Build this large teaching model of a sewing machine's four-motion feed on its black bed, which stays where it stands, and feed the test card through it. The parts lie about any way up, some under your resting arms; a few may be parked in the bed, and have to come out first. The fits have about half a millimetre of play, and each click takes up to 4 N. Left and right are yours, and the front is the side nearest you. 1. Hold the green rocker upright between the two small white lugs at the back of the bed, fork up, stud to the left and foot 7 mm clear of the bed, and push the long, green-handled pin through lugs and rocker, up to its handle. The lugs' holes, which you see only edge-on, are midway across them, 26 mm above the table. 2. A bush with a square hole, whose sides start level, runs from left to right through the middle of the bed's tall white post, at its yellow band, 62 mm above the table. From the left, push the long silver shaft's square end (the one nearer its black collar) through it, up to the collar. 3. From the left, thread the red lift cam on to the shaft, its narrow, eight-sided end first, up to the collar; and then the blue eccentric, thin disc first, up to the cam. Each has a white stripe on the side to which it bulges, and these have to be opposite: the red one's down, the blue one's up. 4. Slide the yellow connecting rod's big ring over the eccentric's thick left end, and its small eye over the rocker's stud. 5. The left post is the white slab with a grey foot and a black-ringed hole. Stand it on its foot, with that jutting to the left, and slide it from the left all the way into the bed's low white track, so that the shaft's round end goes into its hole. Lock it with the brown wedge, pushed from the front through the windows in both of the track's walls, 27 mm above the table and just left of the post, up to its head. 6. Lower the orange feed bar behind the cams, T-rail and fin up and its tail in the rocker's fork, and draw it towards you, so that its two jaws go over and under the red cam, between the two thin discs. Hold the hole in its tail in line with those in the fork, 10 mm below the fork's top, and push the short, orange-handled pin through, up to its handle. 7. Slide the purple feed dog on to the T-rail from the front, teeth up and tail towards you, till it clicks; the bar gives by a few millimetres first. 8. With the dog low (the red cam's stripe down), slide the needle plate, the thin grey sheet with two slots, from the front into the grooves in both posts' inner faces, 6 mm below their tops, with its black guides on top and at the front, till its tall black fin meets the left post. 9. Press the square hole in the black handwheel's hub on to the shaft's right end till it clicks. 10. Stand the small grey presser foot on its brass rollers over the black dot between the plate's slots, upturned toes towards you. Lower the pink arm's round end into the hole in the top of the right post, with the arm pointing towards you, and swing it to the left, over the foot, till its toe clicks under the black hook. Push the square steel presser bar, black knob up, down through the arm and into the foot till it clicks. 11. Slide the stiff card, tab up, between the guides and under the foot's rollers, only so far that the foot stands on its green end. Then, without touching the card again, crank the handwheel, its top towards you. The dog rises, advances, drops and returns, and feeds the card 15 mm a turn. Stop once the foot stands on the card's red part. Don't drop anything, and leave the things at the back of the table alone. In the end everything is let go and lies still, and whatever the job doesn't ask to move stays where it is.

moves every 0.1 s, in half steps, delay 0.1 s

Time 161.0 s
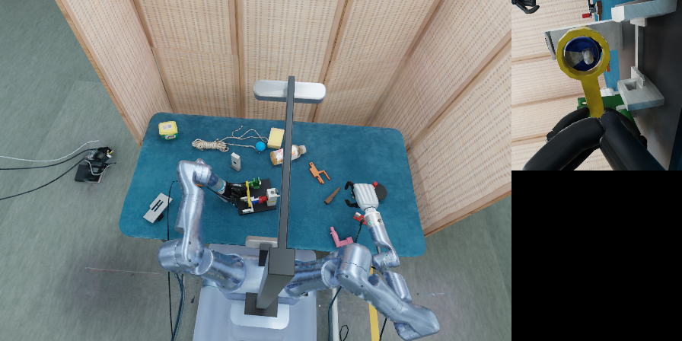C562 R595775368432569527500463593039e608728250 L493808390593505535490599513016e456704356

L502498504500492500490
L502498502500494500490
L502498502500494500490
L504498502500492500490
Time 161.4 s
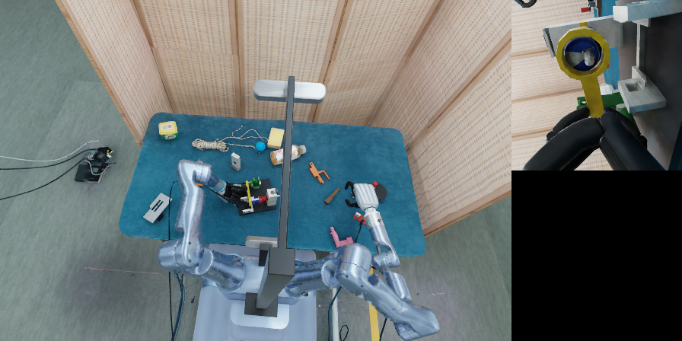C562 R595775368432569527500463593039e608728250 L493808390592506539489599512016e456703356

L506496504
L510496503
L510496503
L512498501
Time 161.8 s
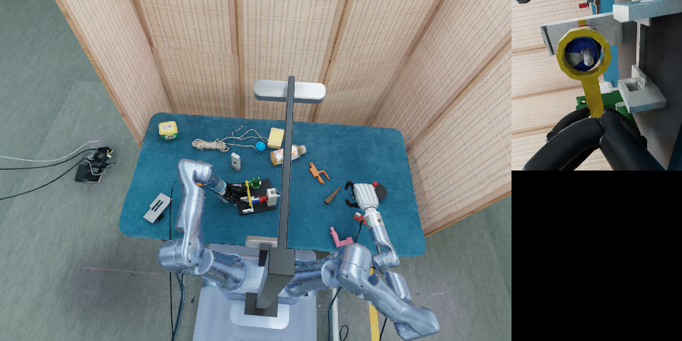C562 R595775368432569527500463593039e608728250 L493808390591506541488599512016e457702356

L512498501
L514496501
L514496501
L514498499
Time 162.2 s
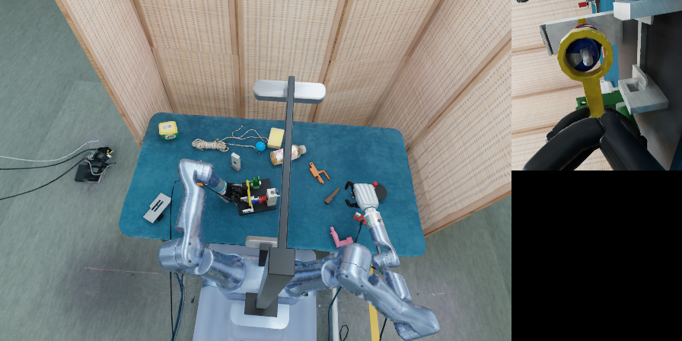C562 R595775368432569527500463593039e608728250 L493808391591506542487598512016e457702356

L500500500500500500490
hold
hold
hold
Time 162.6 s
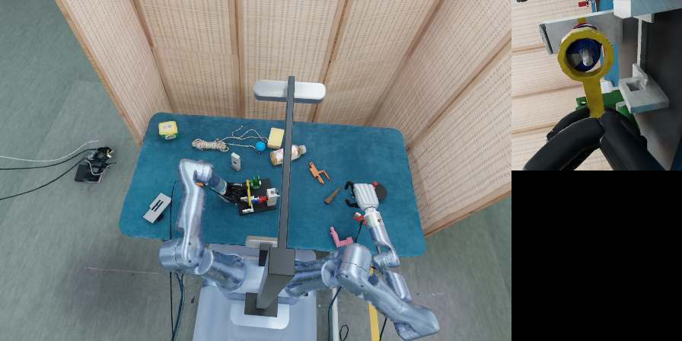C562 R595775368432569527500463593039e608728250 L493808391591506542487598512016e457702356

hold
L502500498498496500490
L502498496498490498490
L502496498498490498490
L502496500498488498490
L508496501500492498490
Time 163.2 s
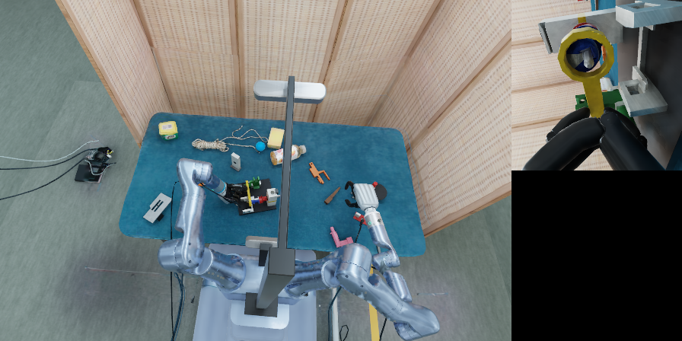C562 R595775368432569527500463593039e608728250 L493809390588507546487599510016e457700356

L512498501
L514496503
L514498501
L514498501
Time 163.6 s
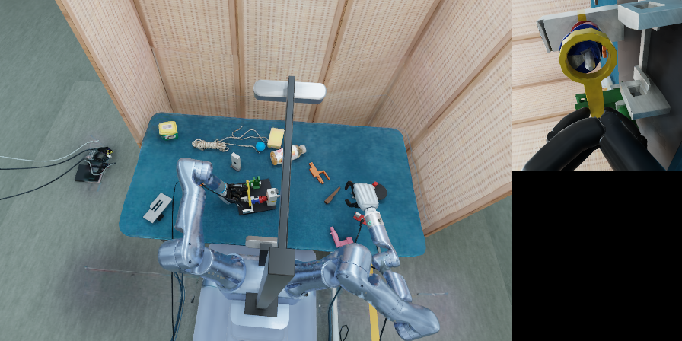C562 R595775368432569527500463593039e608728250 L493808391587507548486599510016e457700356

L500500500500500500490
hold
hold
hold
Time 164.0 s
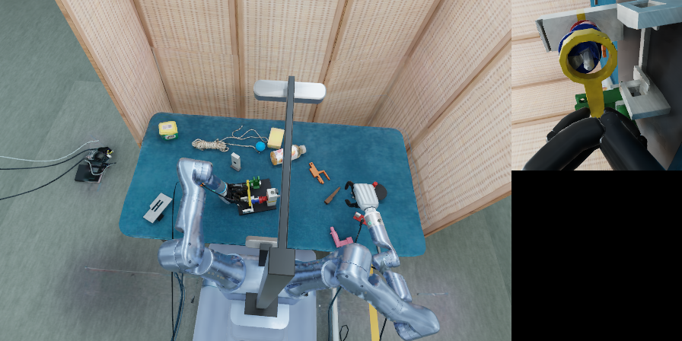C562 R595775368432569527500463593039e608728250 L493808391587507548486599510016e457700356

hold
L498498500496496498490
L496498498494490498490
L496498498494488498490
L496496500492488499490
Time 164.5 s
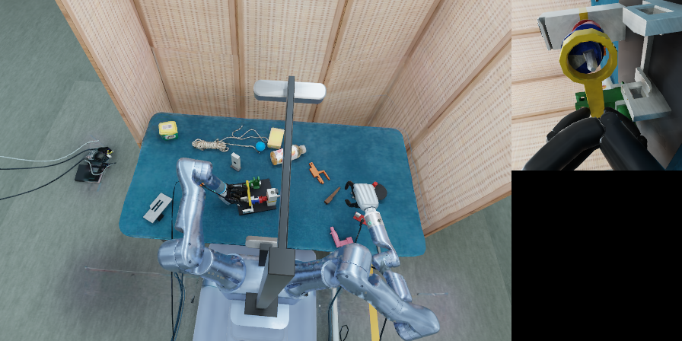C562 R595775368432569527500463593039e608728250 L493808390585508551487599507016e457699356

L496496502496492498490
hold
hold
hold
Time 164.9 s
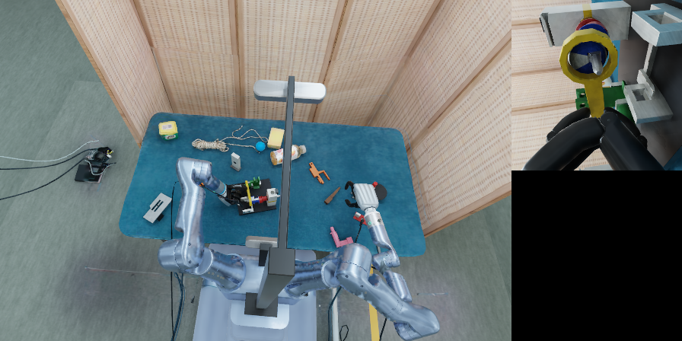C562 R595775368432569527500463593039e608728250 L493808390583508554488599503016e457699356

hold
hold
L504500504
L510500505
L514500503
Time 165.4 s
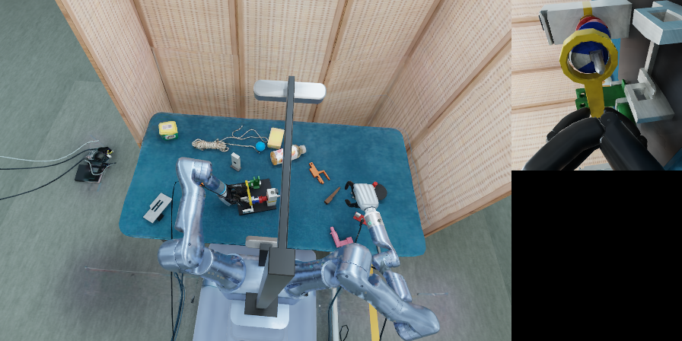C562 R595775368432569527500463593039e608728250 L493808391583508556488599503016e457699356

L510500501
L508500501
L506500500
L506500500
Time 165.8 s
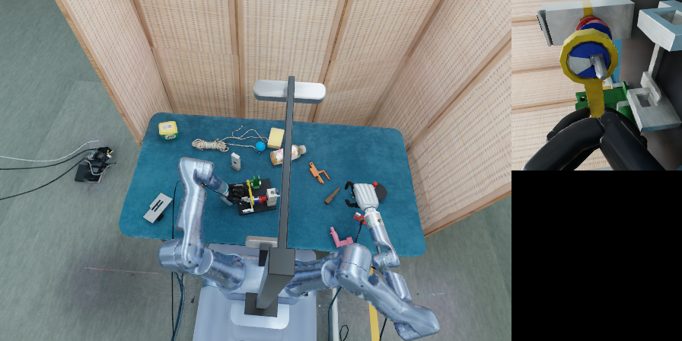C562 R595775368432569527500463593039e608728250 L494808391582508556488599503016e458699356

L504500500
hold
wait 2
L502500498500502500514
L502500500500502500514
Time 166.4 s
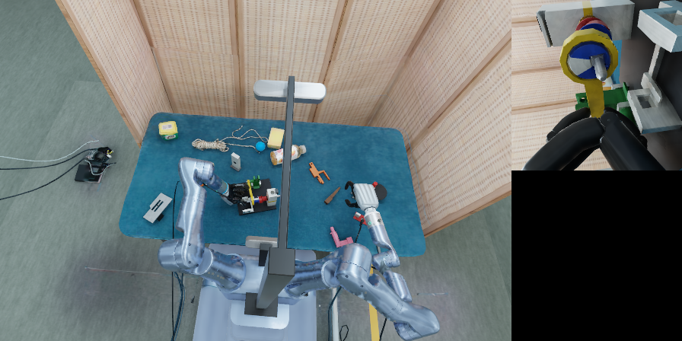C562 R595775368432569527500463593039e608728250 L495808391583508556488599503016e458699356

L502500500500500500511
hold
hold
hold
